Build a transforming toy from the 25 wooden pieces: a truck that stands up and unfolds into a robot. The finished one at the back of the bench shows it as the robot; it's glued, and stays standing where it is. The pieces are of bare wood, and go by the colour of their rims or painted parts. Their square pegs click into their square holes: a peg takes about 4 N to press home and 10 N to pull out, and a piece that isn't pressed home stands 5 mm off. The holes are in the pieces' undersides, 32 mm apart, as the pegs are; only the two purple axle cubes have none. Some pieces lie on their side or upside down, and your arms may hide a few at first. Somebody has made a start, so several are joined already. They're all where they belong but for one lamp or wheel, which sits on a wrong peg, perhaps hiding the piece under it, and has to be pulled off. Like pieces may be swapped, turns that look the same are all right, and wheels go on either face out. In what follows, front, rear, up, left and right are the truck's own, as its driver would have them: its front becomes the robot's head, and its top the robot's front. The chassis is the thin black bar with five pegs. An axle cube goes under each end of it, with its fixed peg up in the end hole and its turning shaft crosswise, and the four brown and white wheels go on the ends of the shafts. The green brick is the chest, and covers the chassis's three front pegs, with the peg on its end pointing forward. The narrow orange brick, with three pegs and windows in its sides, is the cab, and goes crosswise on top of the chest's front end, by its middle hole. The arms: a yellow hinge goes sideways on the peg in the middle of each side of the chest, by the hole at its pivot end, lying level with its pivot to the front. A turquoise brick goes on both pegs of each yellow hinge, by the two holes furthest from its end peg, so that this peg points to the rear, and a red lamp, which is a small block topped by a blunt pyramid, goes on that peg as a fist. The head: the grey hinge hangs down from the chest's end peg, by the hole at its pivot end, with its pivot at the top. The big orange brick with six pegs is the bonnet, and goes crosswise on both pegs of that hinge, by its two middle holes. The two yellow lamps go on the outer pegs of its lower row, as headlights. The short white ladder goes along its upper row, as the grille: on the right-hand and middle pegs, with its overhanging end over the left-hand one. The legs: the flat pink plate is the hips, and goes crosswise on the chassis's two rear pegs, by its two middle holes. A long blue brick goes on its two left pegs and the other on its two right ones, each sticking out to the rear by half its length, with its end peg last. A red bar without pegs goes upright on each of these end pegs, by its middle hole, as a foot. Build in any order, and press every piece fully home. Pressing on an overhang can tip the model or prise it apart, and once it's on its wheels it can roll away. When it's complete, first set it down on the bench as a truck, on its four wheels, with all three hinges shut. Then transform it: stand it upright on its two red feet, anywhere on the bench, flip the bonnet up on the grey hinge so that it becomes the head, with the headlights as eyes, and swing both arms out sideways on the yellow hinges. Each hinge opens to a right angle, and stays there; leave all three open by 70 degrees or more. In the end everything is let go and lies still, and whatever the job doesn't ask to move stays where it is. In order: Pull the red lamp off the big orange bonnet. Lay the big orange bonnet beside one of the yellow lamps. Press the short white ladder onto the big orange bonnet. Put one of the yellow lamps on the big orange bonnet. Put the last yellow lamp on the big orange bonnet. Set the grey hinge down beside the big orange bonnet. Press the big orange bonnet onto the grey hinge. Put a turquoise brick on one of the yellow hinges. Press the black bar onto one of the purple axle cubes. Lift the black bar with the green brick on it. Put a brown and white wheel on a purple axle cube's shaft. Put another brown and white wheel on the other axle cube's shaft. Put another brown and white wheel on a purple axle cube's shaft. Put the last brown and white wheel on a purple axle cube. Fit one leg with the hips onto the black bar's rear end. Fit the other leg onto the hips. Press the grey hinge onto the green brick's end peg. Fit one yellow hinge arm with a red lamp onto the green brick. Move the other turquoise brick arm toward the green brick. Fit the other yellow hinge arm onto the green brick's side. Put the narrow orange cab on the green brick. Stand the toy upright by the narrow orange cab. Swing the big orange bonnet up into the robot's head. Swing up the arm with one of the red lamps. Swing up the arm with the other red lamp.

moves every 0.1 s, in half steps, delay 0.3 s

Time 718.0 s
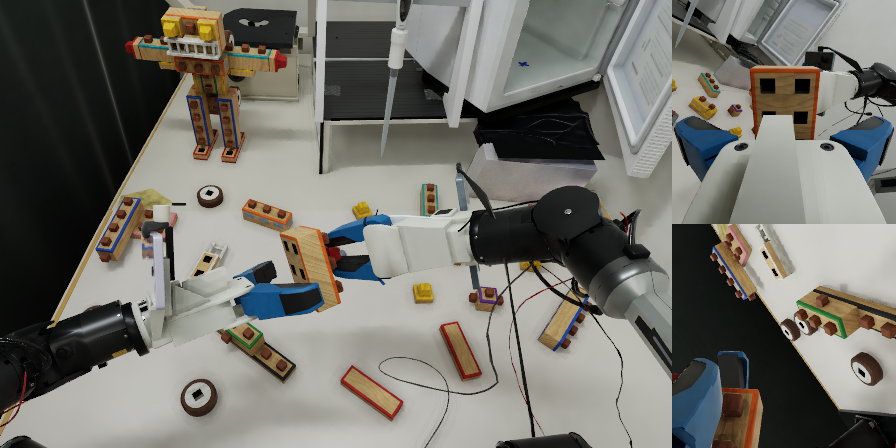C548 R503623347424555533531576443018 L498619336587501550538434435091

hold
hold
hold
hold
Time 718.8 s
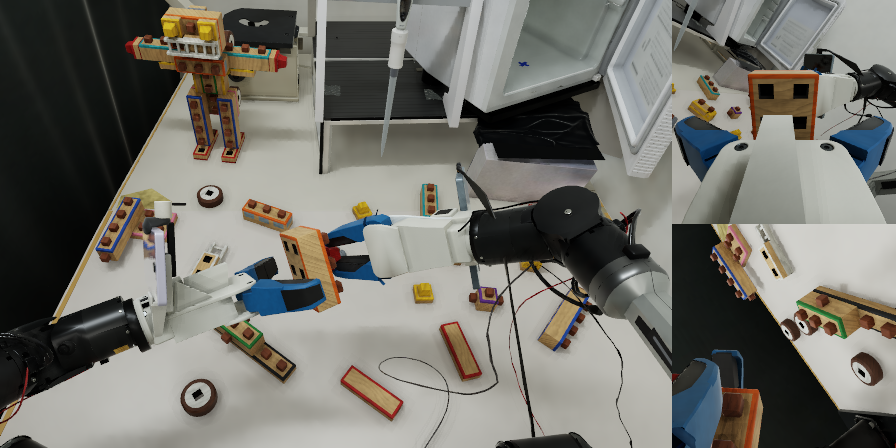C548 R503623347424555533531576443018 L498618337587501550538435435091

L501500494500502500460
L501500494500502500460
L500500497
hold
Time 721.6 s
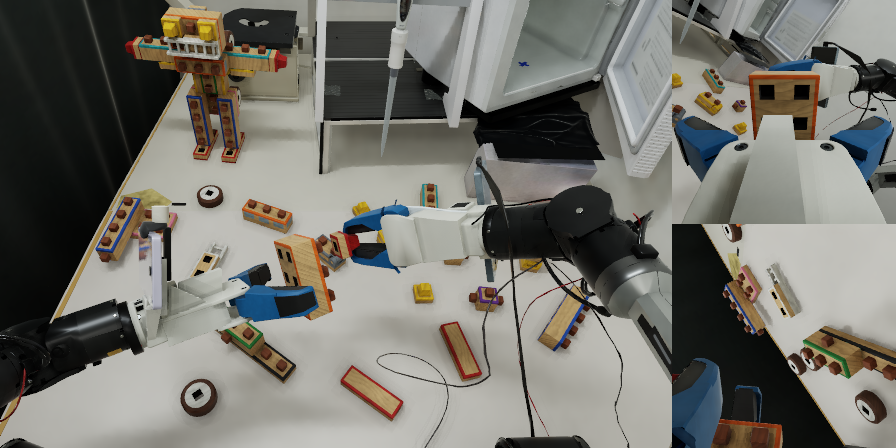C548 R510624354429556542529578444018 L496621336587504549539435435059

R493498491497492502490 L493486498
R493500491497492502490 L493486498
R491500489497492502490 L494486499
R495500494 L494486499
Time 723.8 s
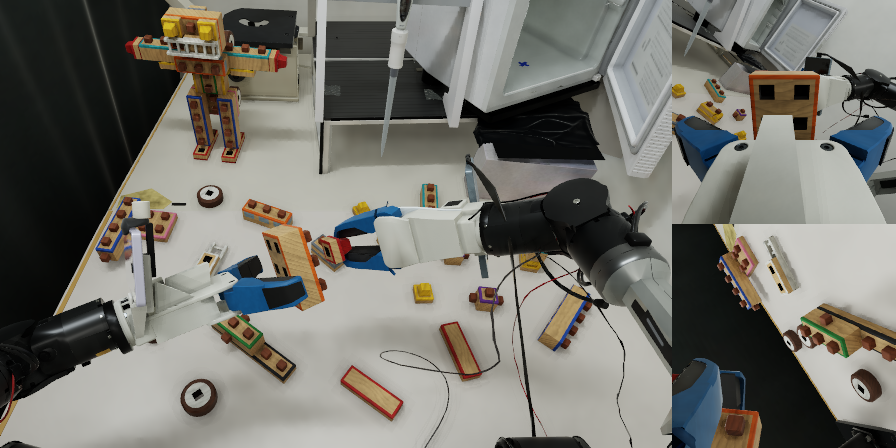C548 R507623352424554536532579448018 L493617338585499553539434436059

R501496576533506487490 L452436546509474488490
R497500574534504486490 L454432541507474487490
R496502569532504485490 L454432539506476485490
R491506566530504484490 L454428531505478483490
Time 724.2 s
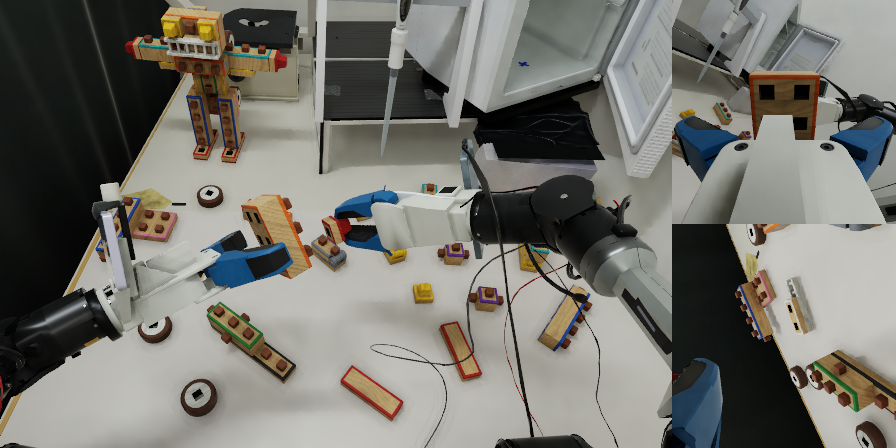C548 R507624362428552545535584459018 L487608344579492561542435437059

R488508565529502482490 L455424523504480482490
R487510561529502482490 L456426519504482482490
R486514560530502479490 L457424516500484477490
R482518558531502478490 L461420508500488474490
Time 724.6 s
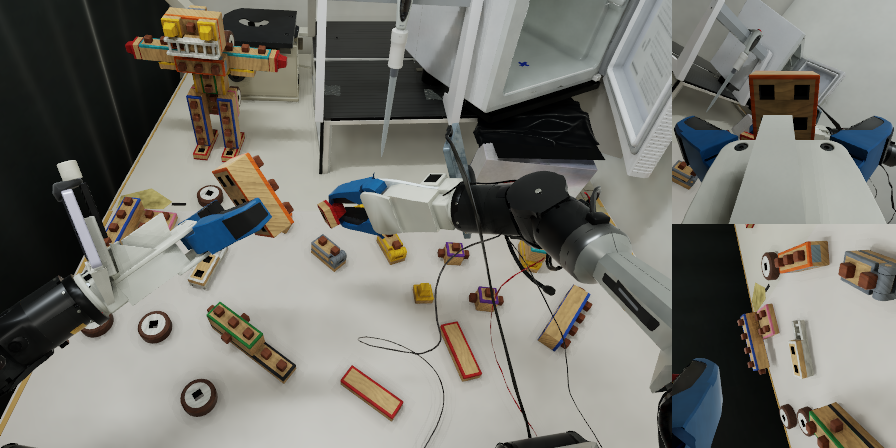C548 R505625372432550553543586473018 L480597349569483570544433440059

R484516551527502479490 L465428504499490476490
R483522549529500475490 L488438491493500475490
R478526550531500471490 L510444480487510474490
R476532550534498466490 L512464486490510480490
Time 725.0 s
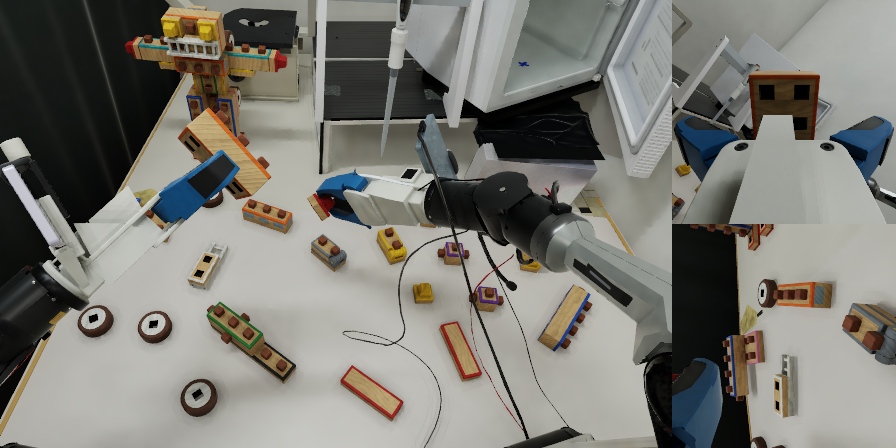C548 R501630380436550559553584486018 L473584351560472575540429442059

R476534550534498463490 L503480495494504489490
R478532543534498463490 L498492501
R478532537533498461490 L498496504
R478530527533498461490
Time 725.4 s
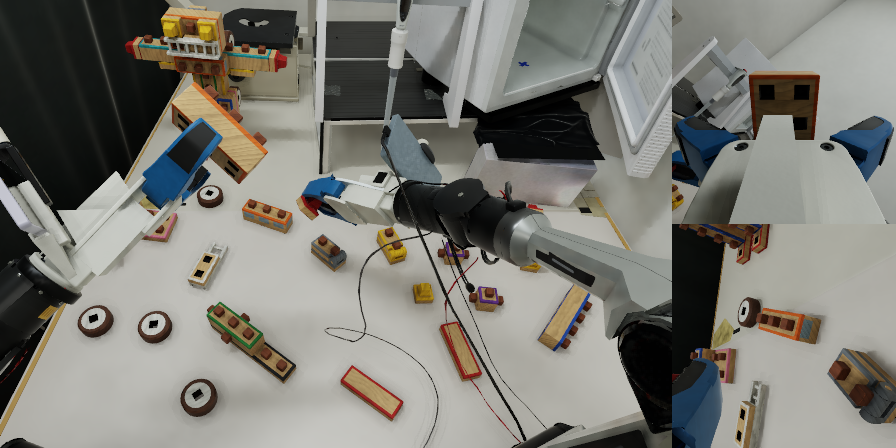C548 R496636386442551564566575500018 L474576348560468574527422444059

R476530521532496460490
R474530513531494458490
R473532508529494459490
R472532497529492459490
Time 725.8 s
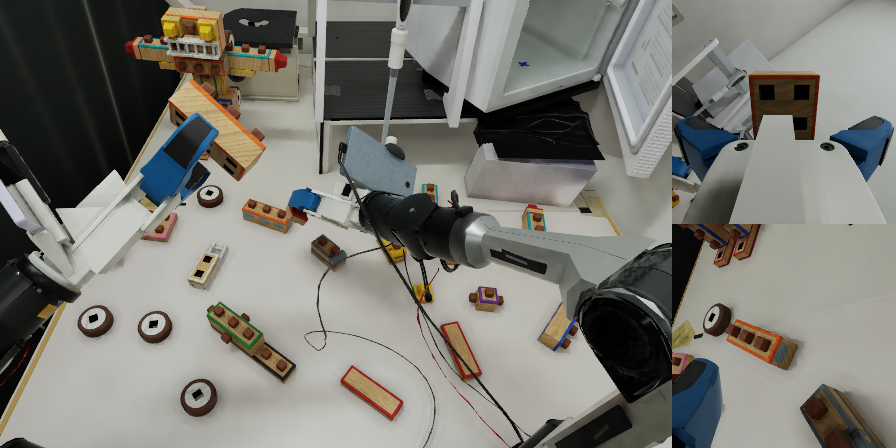C548 R491644390451552570580558513018 L474576348559468574526421445059

R469532489528490461490
R464532480528488461490
R463532473525488460490
R468530472524488463490
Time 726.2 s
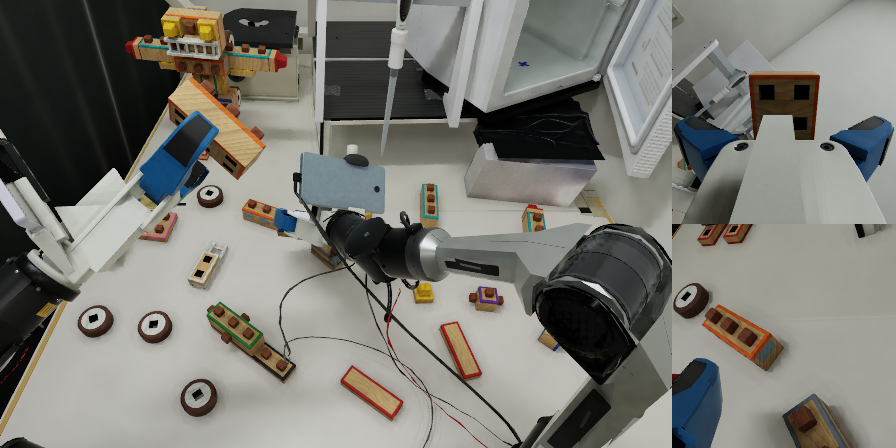C548 R486652389457553573589539524018 L474575348559468574527421445059

R474526477522490470490
R482518484520492477490
R492514493516496485490
R496510501514498489490
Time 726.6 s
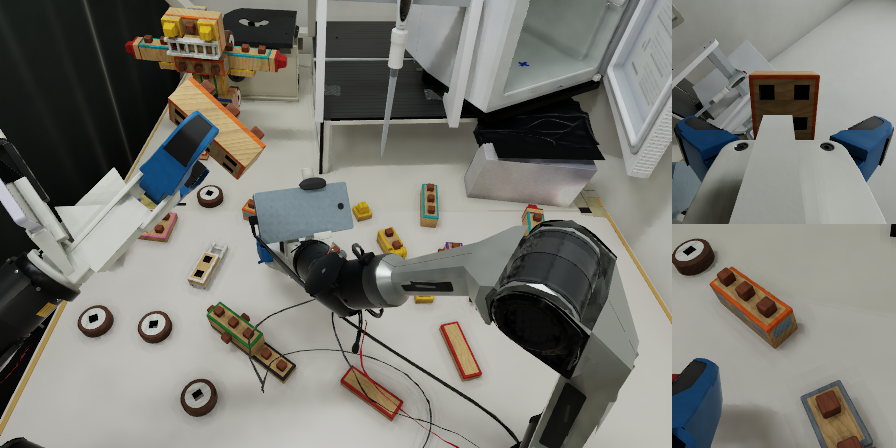C548 R478661382462554575592513537018 L474575348559468574527421445059

R498508504512498493490
R498506504512498496490
R501496504510498497490
R504496505509498498490
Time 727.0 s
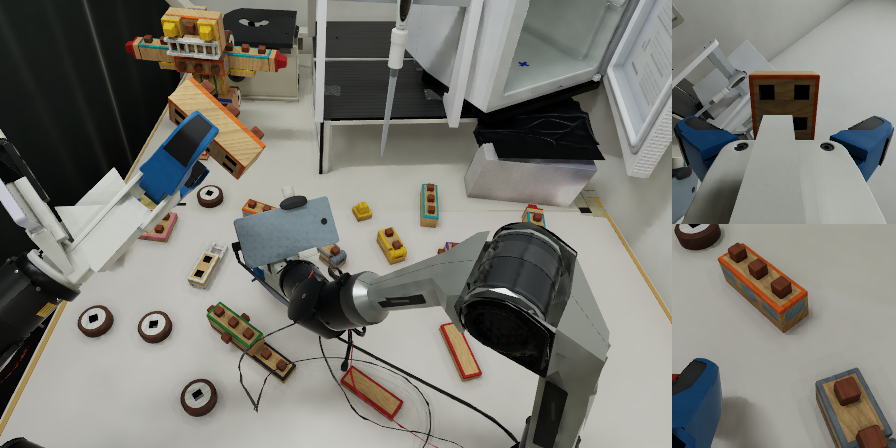C548 R476667380465554576592504540018 L474575348559468574527421445059

R507500505509500498490
R507506505507500499490
R507508505506500498490
R505502503508498497490
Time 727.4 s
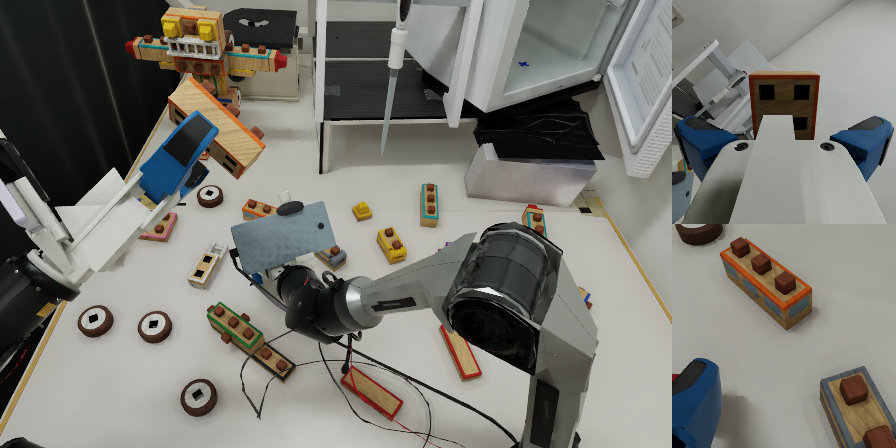C548 R475668380464553577591503541018 L474575348559468574527421445059

R505494506509498498490
R507492505509500498490
R507492505506500498490
R508492504506500498490
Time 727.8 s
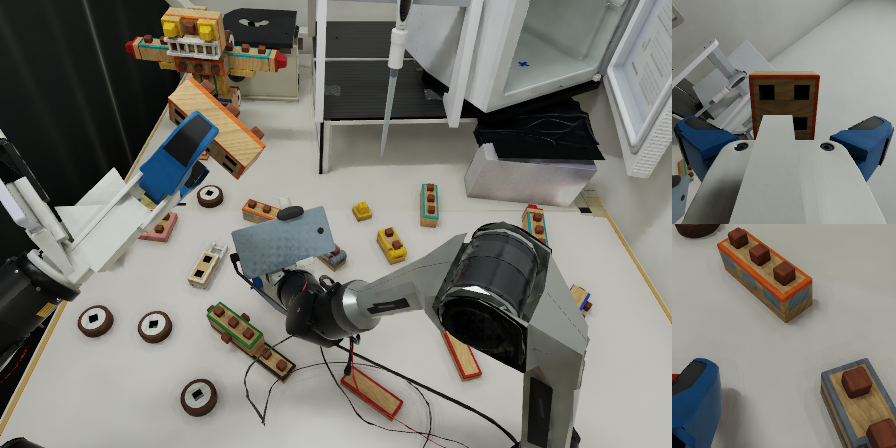C548 R475671380464553577591503541018 L474575348559468574527421445059

R508492504506500498490
R505492503506500498490
R502492503
R498494501
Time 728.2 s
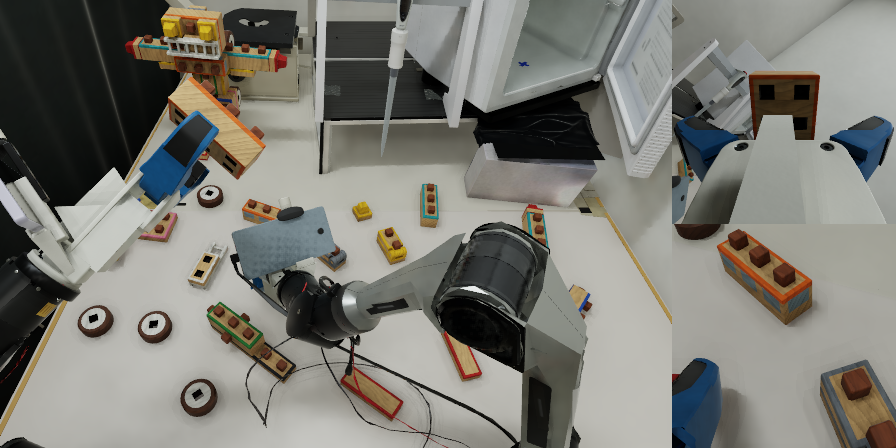C548 R475671380464552577591502541018 L474575348559468574527421445059

R497496500
hold
hold
hold
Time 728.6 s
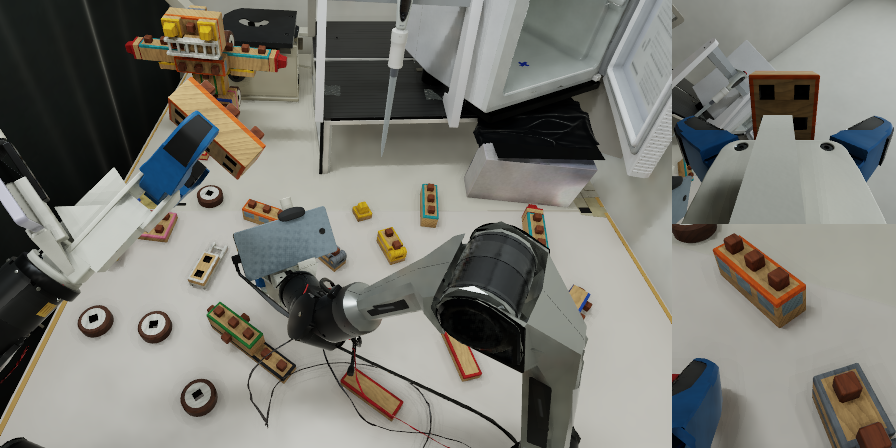C548 R476670380465551579591500541018 L474575348559468574527421445059

hold
R500498500500500500540
R500498500500500500540
R500498500500500500540
R500498500500500500540
R500498500500500500527
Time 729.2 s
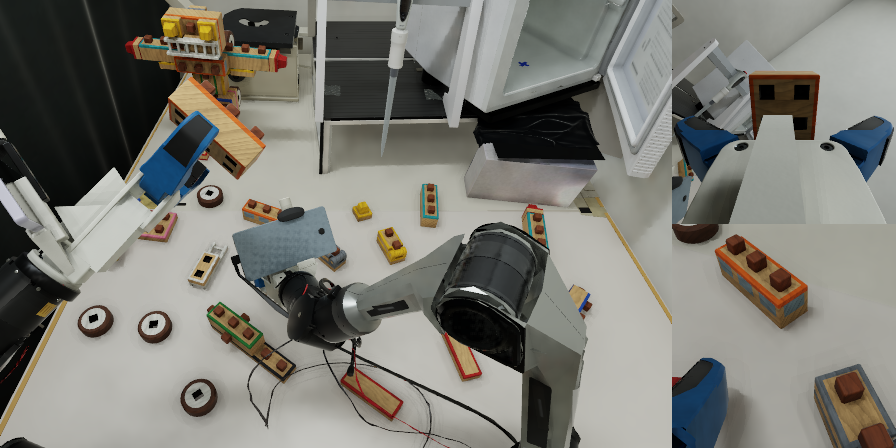C548 R476670380465551579591500541036 L474575348559468574527421445059

R500500500500500500511
hold
hold
hold
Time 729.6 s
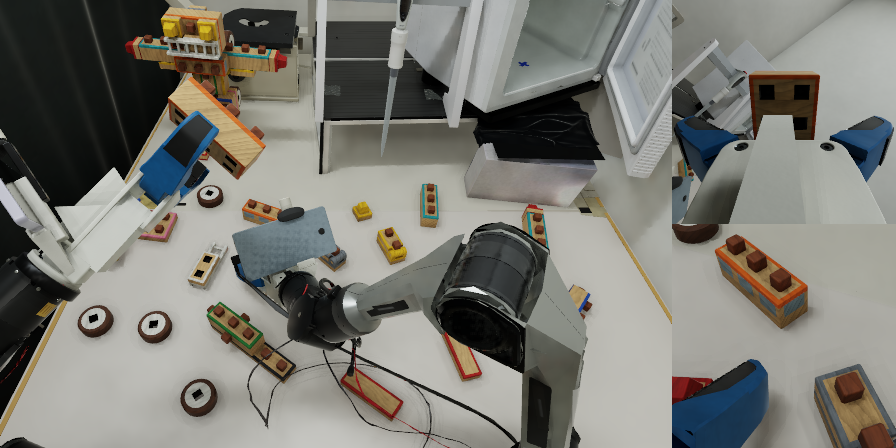C548 R476670380465551579591500541087 L474575348559468574527421445059

hold
R507482489
R513462477
R519464475488502507500
R522476480475506517500
R516496482466506524500
R514510489461508528500
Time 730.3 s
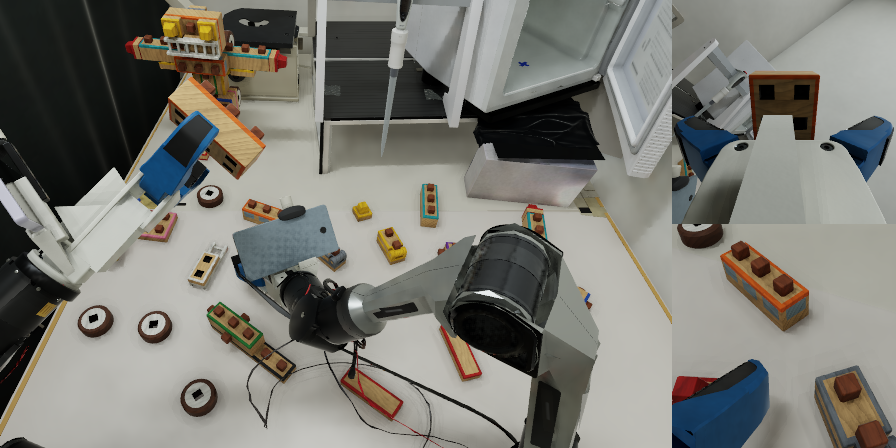C548 R476666378464550579591501541088 L474575348559468574527421445059

R510512490459508529500
R504510489459508532500
R501500489460506537500
R497492490461506538500
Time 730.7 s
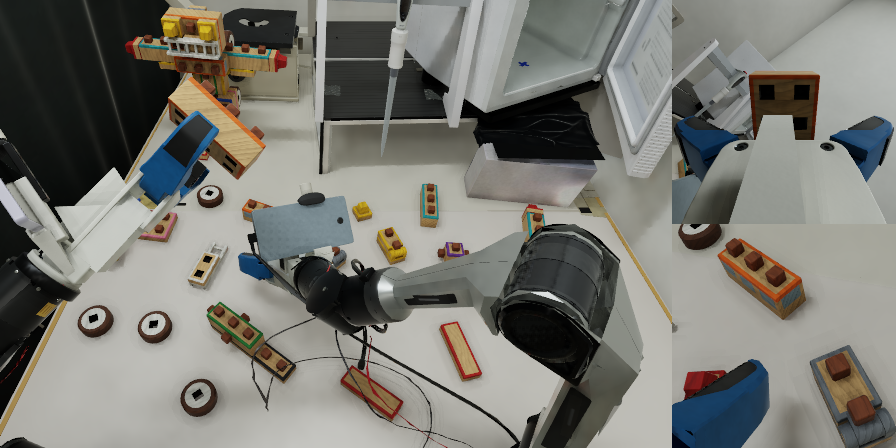C548 R479663377461556573592514538088 L474575348559468574527421445059

R496482488463506537500
R496478485464504536500
R495468484464504538500
R493460485464506541500
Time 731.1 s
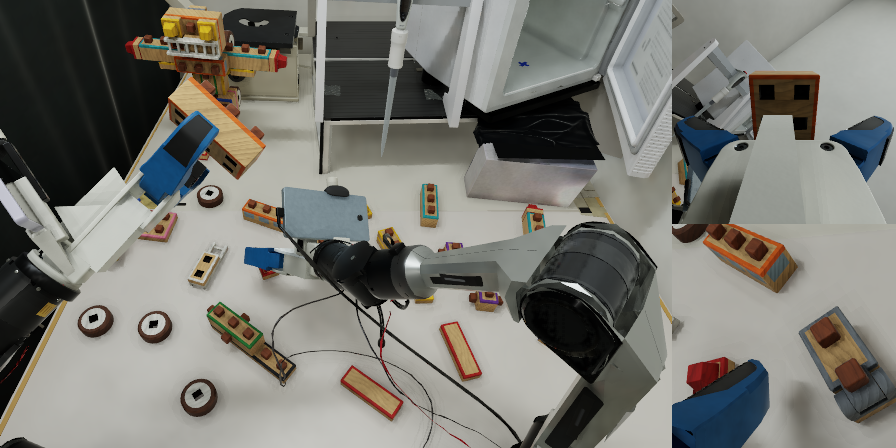C548 R481663376453563562588540526088 L474575348559468574527421445059

R492450483465504543500 L487502516495496497490
R489440483466504544500 L472504532492492493490
R491430482466502544500 L462516552483492488490
R491424479467502546500 L461526564475494484490
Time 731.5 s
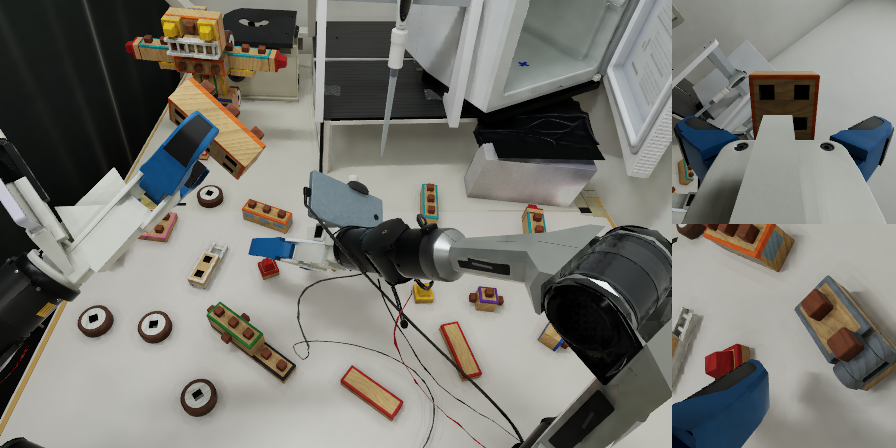C548 R482660375444564553580558514088 L474575348559468574527421445059

R492440483478500533500 L476520544480498488490
R494438479479498532500 L489532541476504486490
R497426480476498537500 L495544545471508482490
R503408475472498542500 L497554548466510479490
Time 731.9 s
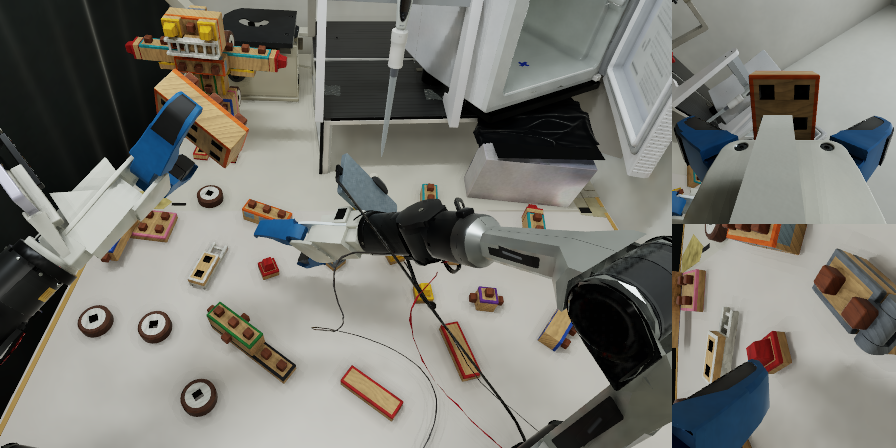C548 R483652373433559545566575500088 L467578357553473580526415454059

R506398472472498545500 L497560545464510477490
R501418476479496534500 L499540528475508484490
R502418473480496533500 L500536523478508485490
R508412471482494535500 L500540523475510484490
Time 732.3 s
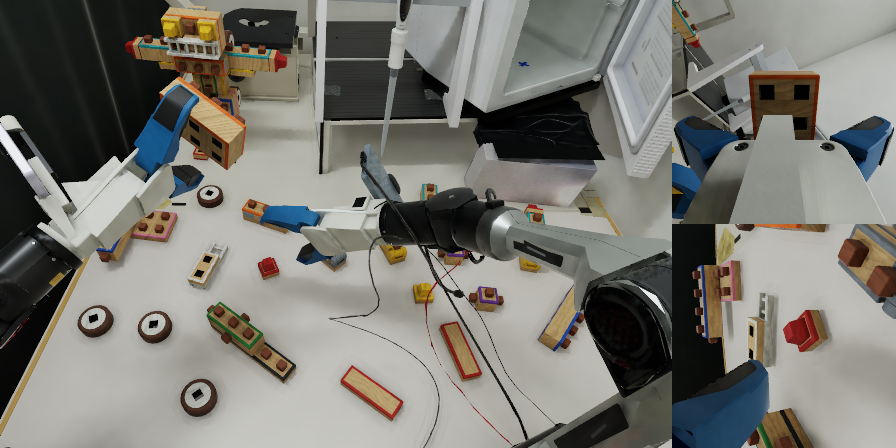C548 R485644371425554539555583492088 L466585364553480583519408466059

R507416474482494532500 L500536520476508483490
R508410468483494534500 L501538517475508484490
R513404464482492535500 L502540516474508483490
R513406464483492534500 L504538515476508483490
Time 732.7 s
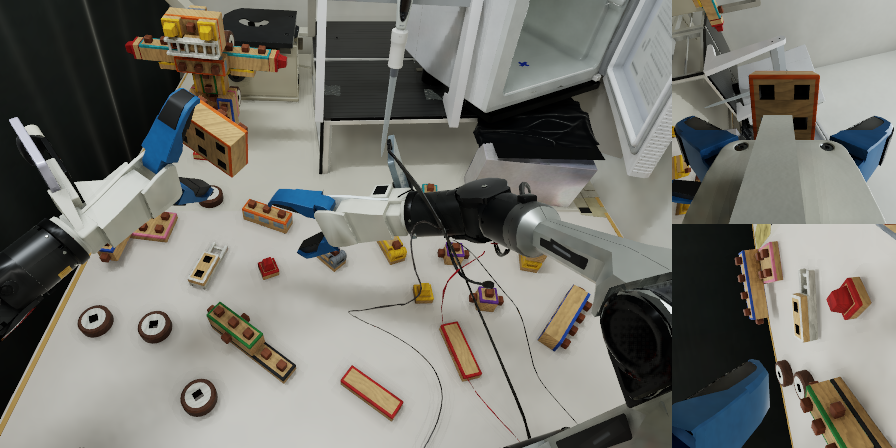C548 R487632367417544533540590482088 L466594369555490583509402482059

R501414466485492532500 L508546514472510481490
R489420470485492530500 L511554511468512479490
R488438479490494523500 L519558505466516479490
R493456488494496515500 L526550497470516481490
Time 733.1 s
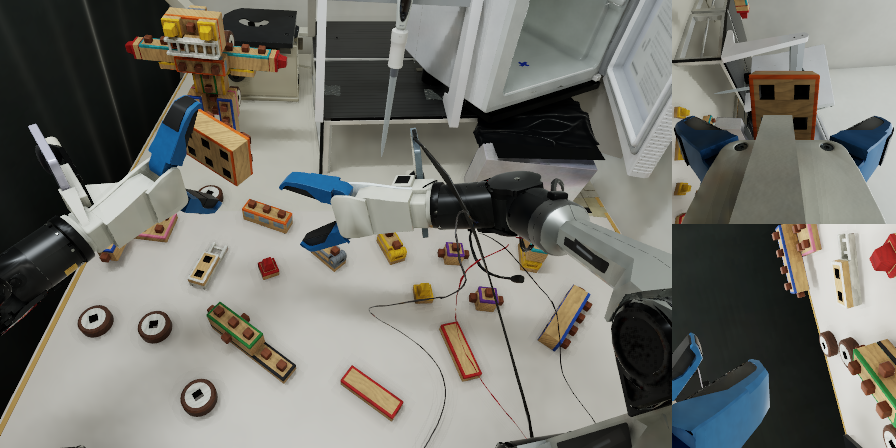C548 R490621363410534528527593475088 L466601372558497582501400496059

R495466494499498511500 L526542495475514484490
R496472495499498508500 L516524495483508488490
R496472495499498508500 L515520493485508491490
R496474495499498508500 L517520492487508490490
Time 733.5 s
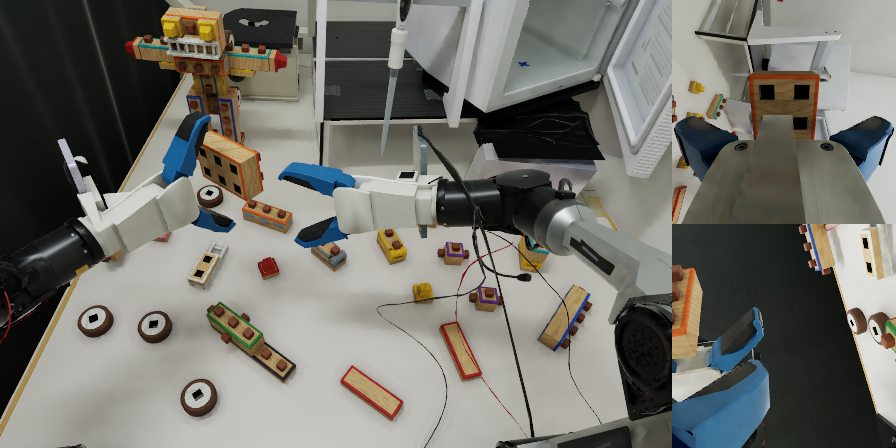C548 R489616361408528525521593471088 L469610373563506577492401514059

R498478497498498507500 L518520491487508490490
R498486497 L517516492488508491490
R499492498 L515516490488508491490
L515518490488508491490
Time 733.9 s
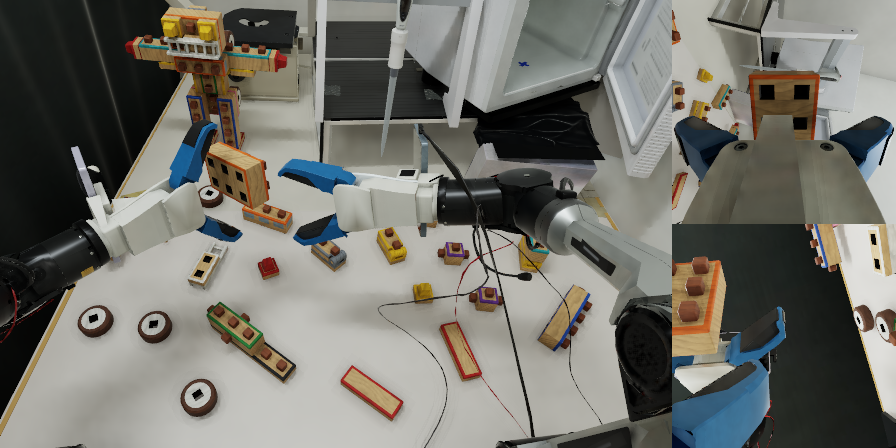C548 R489614361407527525519594471088 L471614373566509575490403520059

L515516490488506491490
L512512493491506492490
L509508493493504495490
L508506494496502495490
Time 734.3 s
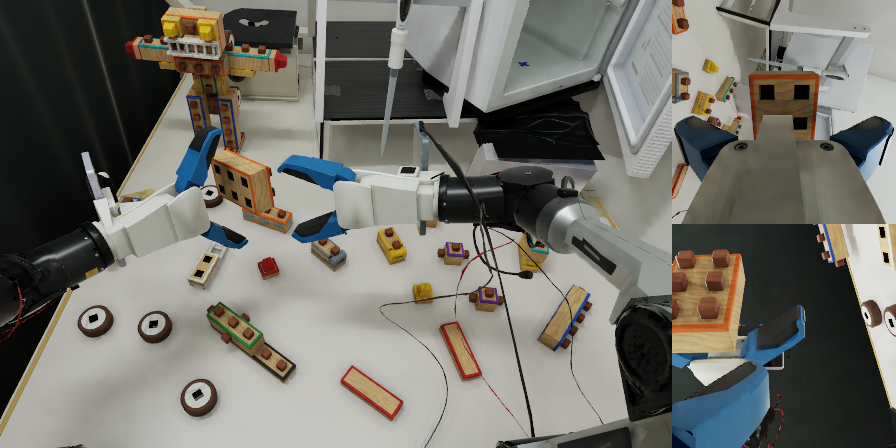C548 R488612360406525524517594470088 L473617372569511572488404526059

L505502493
L503502495
L502502496
L502502496
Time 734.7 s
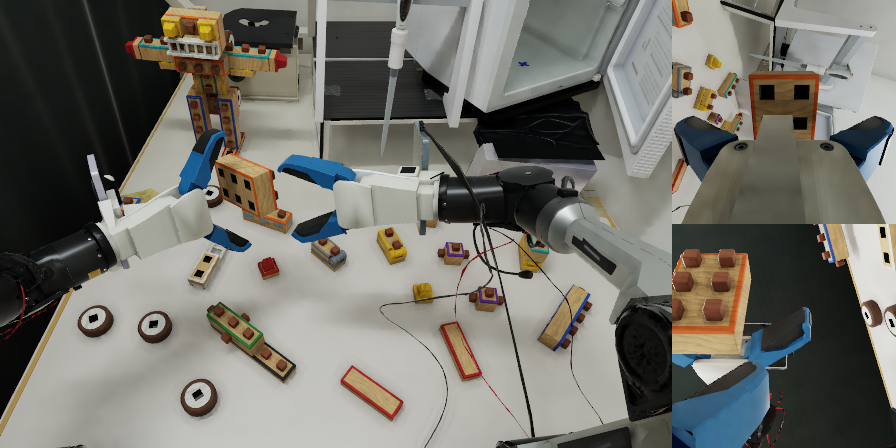C548 R488612360406525524517594470088 L474617372570512571487405528059

hold
hold
hold
hold
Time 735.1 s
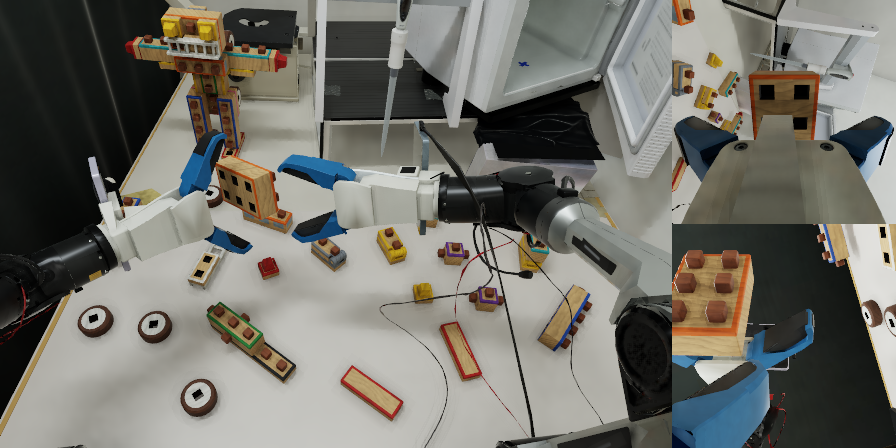C548 R488612360406525524517594470088 L474618372570512570486405529059

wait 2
R485506510500498503500
R471510515499496506500
R472512517
R470516516
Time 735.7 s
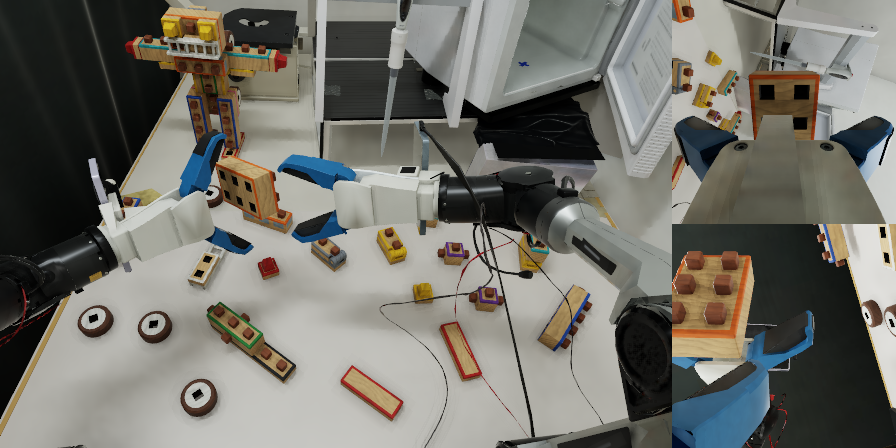C548 R488612360406525524517594470088 L475618371570511570485406530059

R471516515
R471516515
R477516516
R481518515
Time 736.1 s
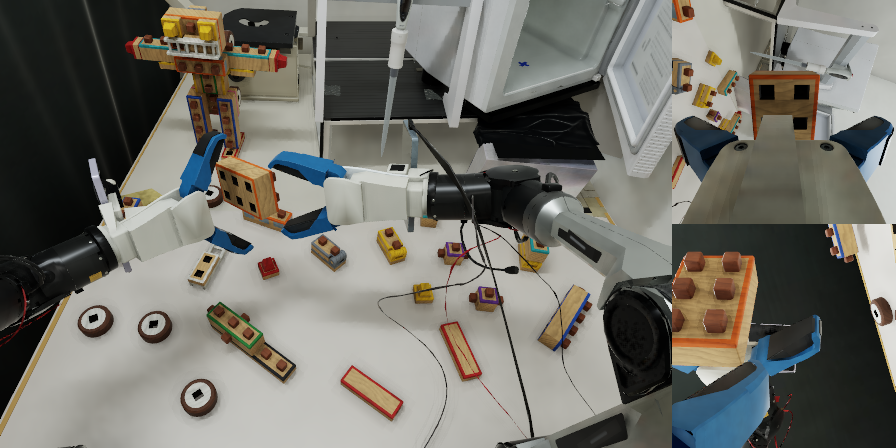C548 R484612362405522522515594470088 L475618371570511570485406530059

R481518515
R480518513
R480516513
R486516511
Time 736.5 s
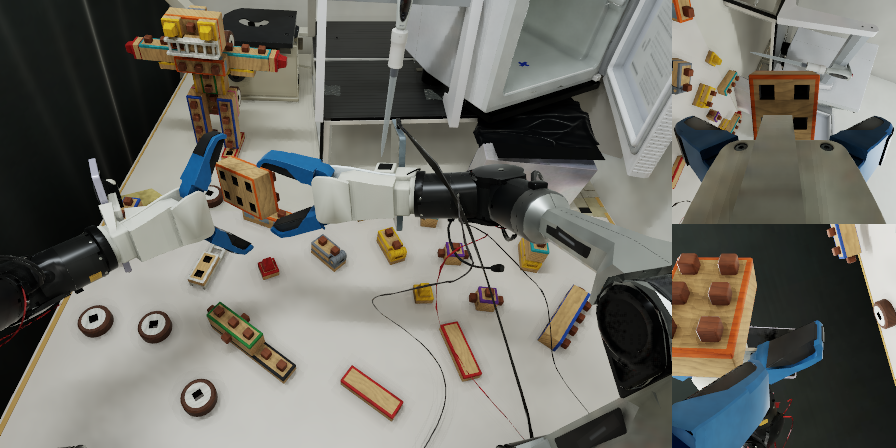C548 R481613363405522522515594471088 L475618371570511570485406530059

R493516511
R496514511
R496514508
R496514508
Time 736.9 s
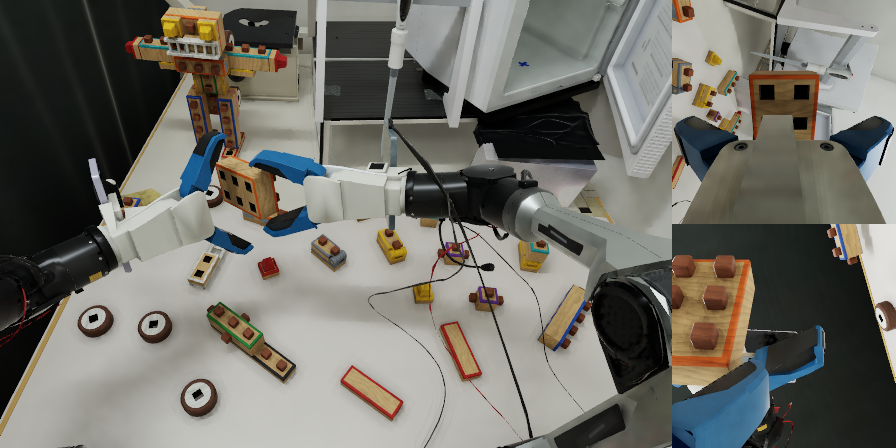C548 R479613363405522522515594471088 L475618371570511570485406530059

R496516508
R498512507
R498508504
R500504503
hold
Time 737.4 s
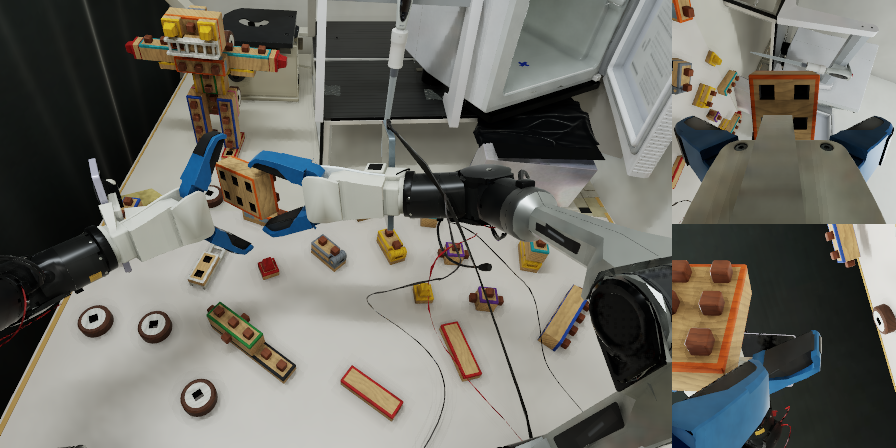C548 R478614364405522523515594470088 L475618371570511570485406530059

hold
hold
hold
R500500500500500503460
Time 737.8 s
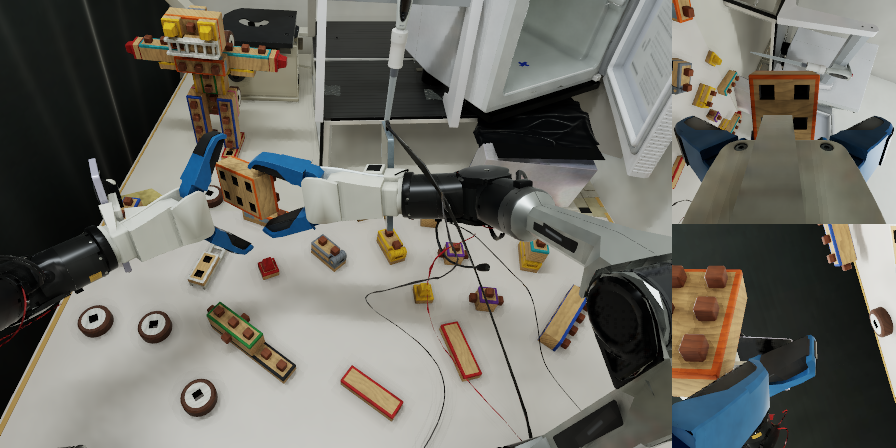C548 R478615365405523523516594470088 L475618371570511570485406530059

R500500500500500503460
R500500497498500501460
R501502494498500501460
R499502496497500500460
R499502496497500500460
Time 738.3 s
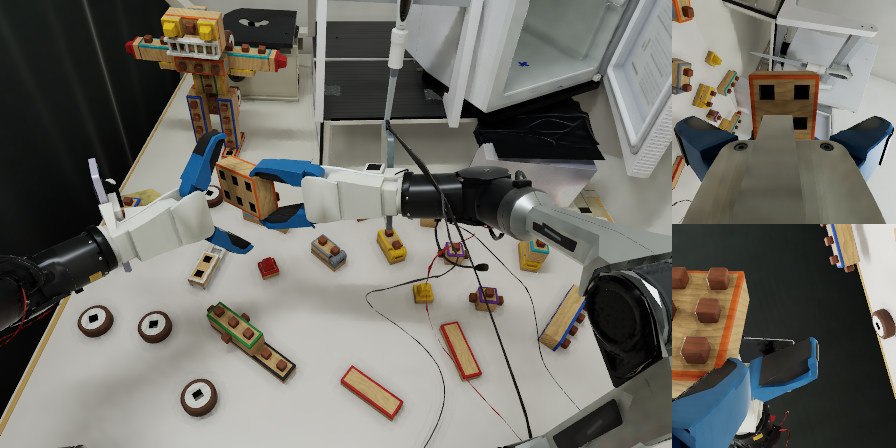C548 R478615365405522523515594471059 L475618371570511570485406529059

R500500497
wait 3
L500500500500502500532
L500500500500502500532
L498498501500500500526
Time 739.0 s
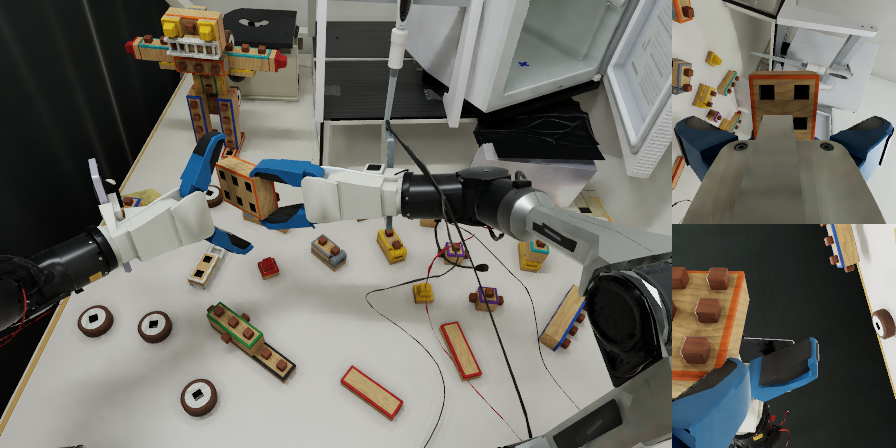C548 R478615365405522523515594471059 L475618371570511570485406529059

L497504505498498501506
R500494500507498499490 L497506505
R501494502506498501490 L495506507
R501494502 L495506507
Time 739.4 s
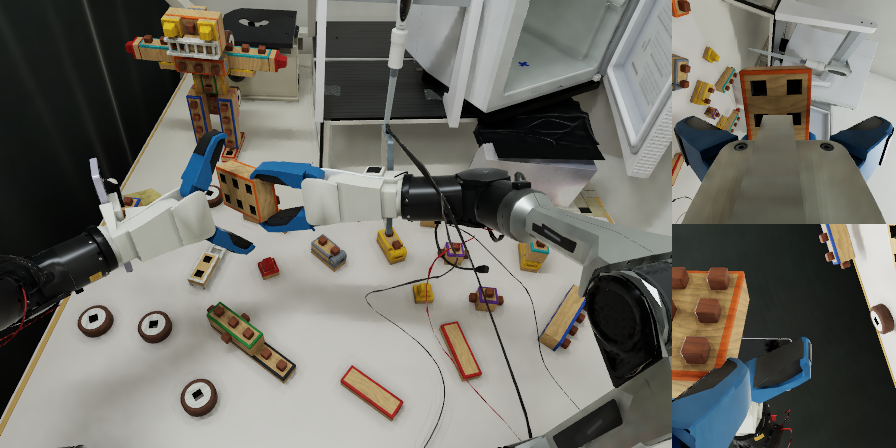C548 R478616365405523523515593467059 L475617371571510570485406529090

R500494500 L484500492
R500494500 L474494480
R500496500 L466484463
R499496498 L466476448
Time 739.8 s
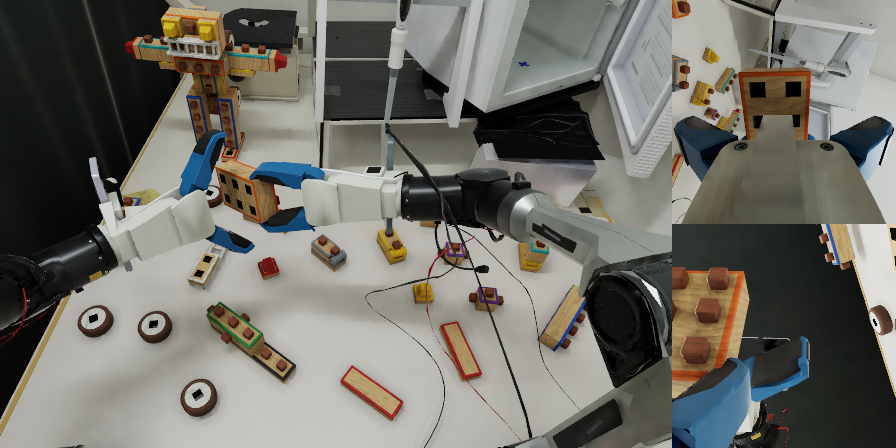C548 R478616364405523523515594469059 L475617371571510570485406530090

R503498495516494495490 L481482456
R511502491529490488490 L498494468
R517506489539488482490 L506500482
R521510488542486479490 L507500487
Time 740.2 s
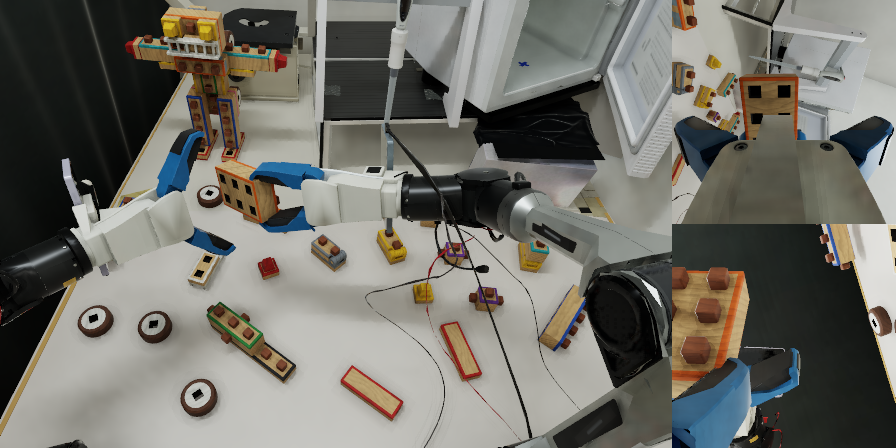C548 R478616364405523523516594470059 L468615368569511572485406529090

R523510490542486479490 L507500487
R524512491542486479490 L506498488
R525512493542486479490 L505498491
R528514493544484478490 L503498495
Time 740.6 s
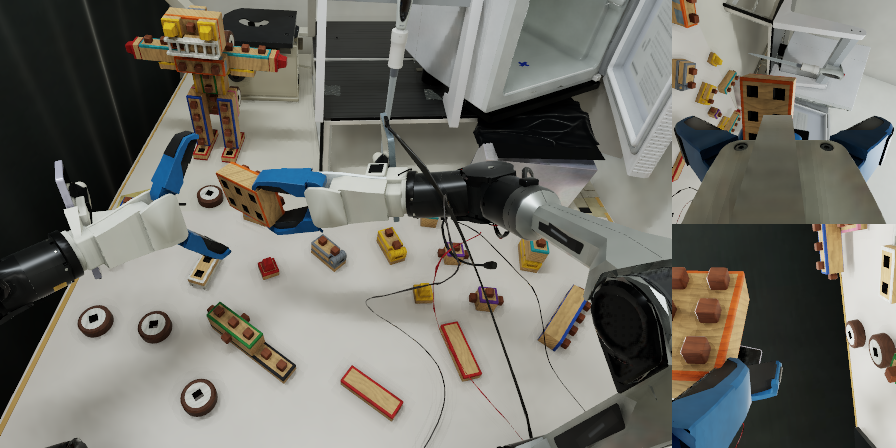C548 R480617363406527521526596491059 L468614366570511571485406530090

R529514495544484478490
R530514497543484477490
R532516498541484478490
R534516498540484476490
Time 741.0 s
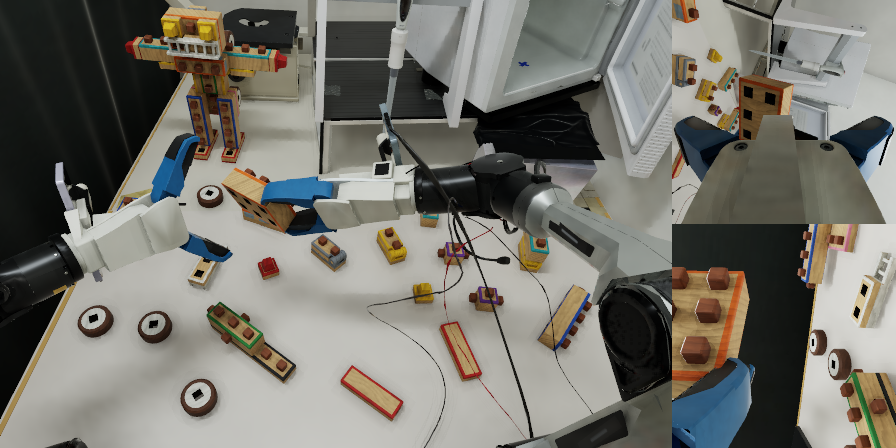C548 R484619361408533520537591517059 L468614365570511570485406530090

R536518500540484476490
R536518500540484476490
R538520500539484475490
R538522500537482473490
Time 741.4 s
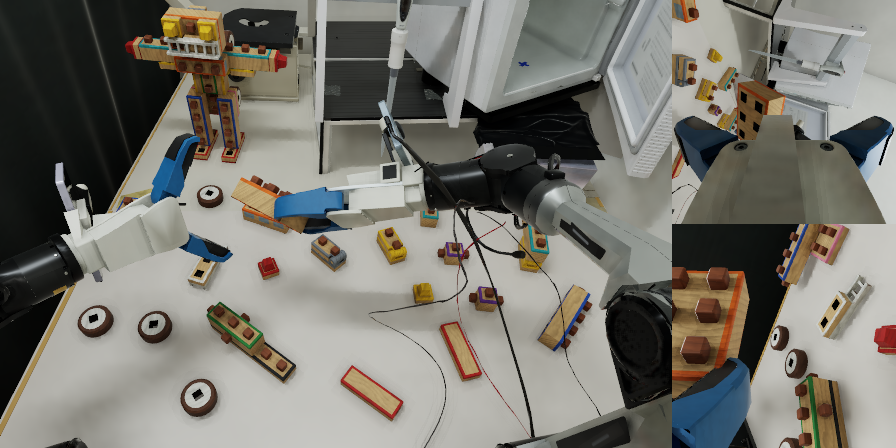C548 R489622361411541519545580541059 L468614365570511570485406530090

R540526499537482473490
R542528498536480472490
R544530498535480470490
R546530497535480470490
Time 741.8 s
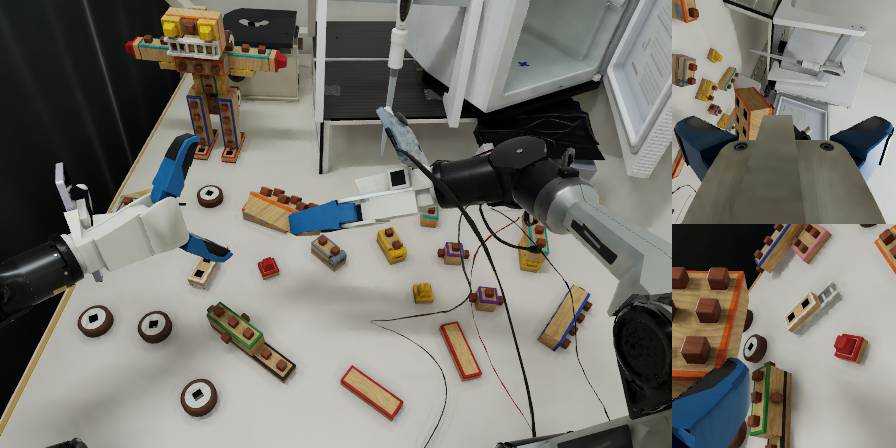C548 R494625360415549519549562562059 L468614365570511570485406530090

R546532497532480470490
R548532496532478470490
R550534496531476468490
R553534496530476467490
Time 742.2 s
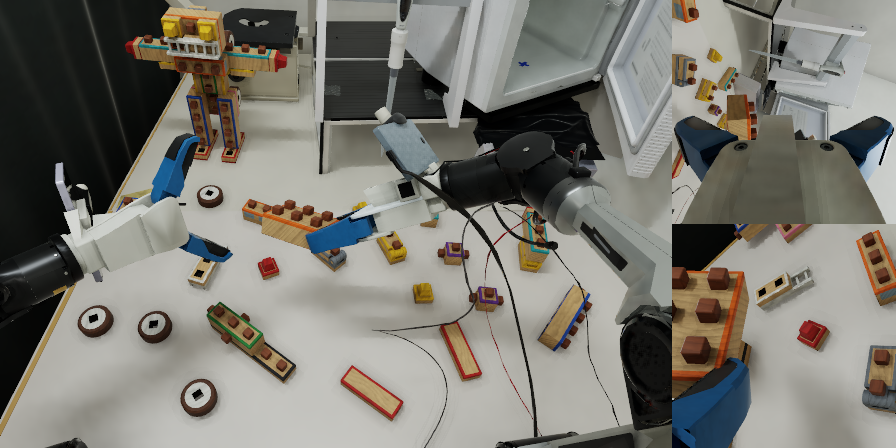C548 R500629359420557518548543576059 L468614365570511570485406530090

R554532498530476467490
R556530500528476468490
R558528503528474468490
R559528504527474466490
